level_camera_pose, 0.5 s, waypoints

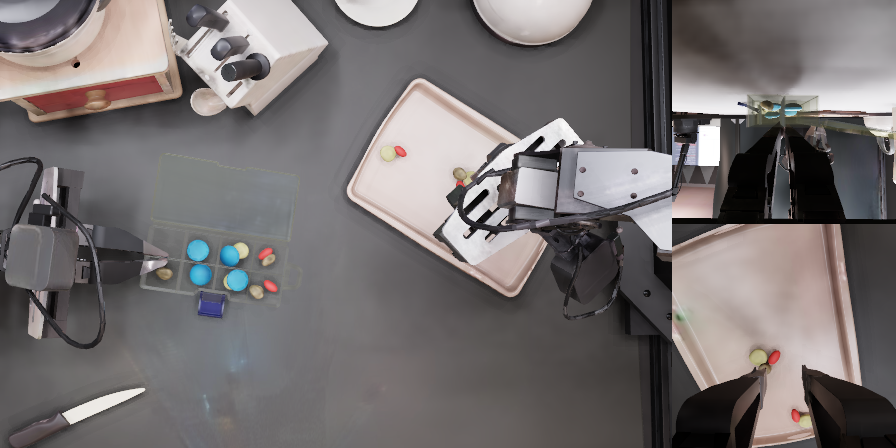R 215 656 61, -1 100 0, -73 -1 -69, 25. L -95 665 -3, 90 44 -8, 9 0 100, 0. Camera 702, 12 99 4, 99 -12 0
R554664265499600500427499431025 L476666249590544492509500600000

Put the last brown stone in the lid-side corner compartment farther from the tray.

R555672271500600500426500432026 L474669249588548493508501600000
